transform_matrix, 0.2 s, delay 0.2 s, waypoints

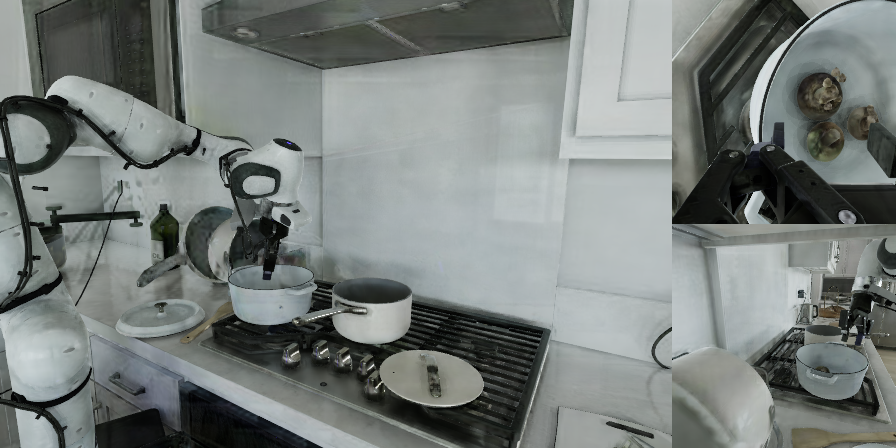R 467 133 193, -3 37 -93, 43 85 32, 64. Camera 72 -816 489, 53 83 -17, 84 -54 0
matrix: -0.903 0.429 -0.028 0.467 0.390 0.845 0.366 0.133 0.181 0.320 -0.930 0.193; gripper: 0.064

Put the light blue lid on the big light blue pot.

matrix: -0.983 0.185 0.013 0.400 0.173 0.886 0.429 0.119 0.068 0.424 -0.903 0.190; gripper: 0.063
